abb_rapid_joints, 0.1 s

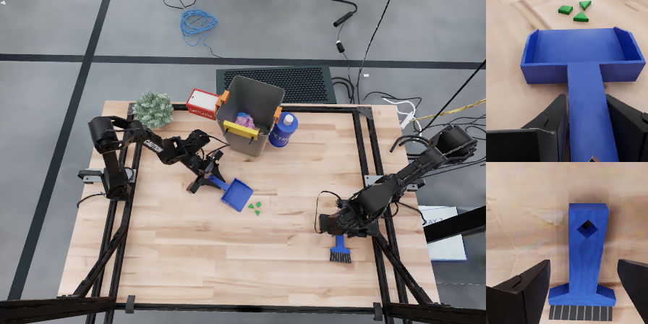R joints 35 72 28 -35 -12 129, -140 -311 24, -27 3 -96, -8 -100 -1, 51. L joints 28 104 29 26 47 40, 38 109 18, -44 -72 -54, -85 52 0, 24. Camera -312 22 1031, 40 0 -92, 2 -100 0
T_ROB_R: MoveAbsJ [34.7,72.3,27.9,-35.2,-11.9,128.9], vmax, fine, tool0;
T_ROB_R: g_MoveTo 50.7;
T_ROB_L: MoveAbsJ [28.1,103.9,29.3,26.3,46.8,40.2], vmax, fine, tool0;
T_ROB_L: g_MoveTo 23.8;

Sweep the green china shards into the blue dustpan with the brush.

T_ROB_R: MoveAbsJ [34.9,73.9,27.3,-33.3,-11.9,129.3], vmax, fine, tool0;
T_ROB_R: g_MoveTo 49.9;
T_ROB_L: g_MoveTo 0.0;
